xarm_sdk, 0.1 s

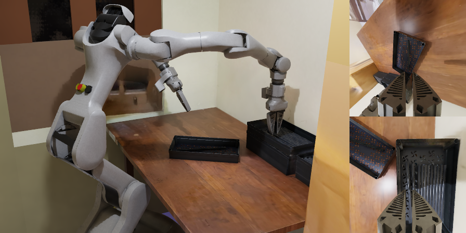R 561 -498 156, 2 -1 -100, 89 -45 2, 19. L 463 -48 201, 1 -62 -78, 63 61 -48, 22. Base. Camera -1151 -1239 888, 74 58 -34, 62 -78 0
right.set_servo_cartesian([560.6, -498.4, 155.8, 178.6, 0.1, 63.1])
right.set_gripper_position(134)
left.set_servo_cartesian([462.8, -48.5, 201.4, -148.5, 23.6, 148.0])
left.set_gripper_position(153)
base.move(0.0, 0.0, 0.0)

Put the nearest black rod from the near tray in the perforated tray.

right.set_servo_cartesian([558.0, -499.3, 153.6, 178.9, 0.4, 63.2])
right.set_gripper_position(137)
left.set_servo_cartesian([467.2, -47.0, 209.8, -148.0, 24.1, 148.3])
left.set_gripper_position(160)
base.move(-0.1, 0.1, 0.0)
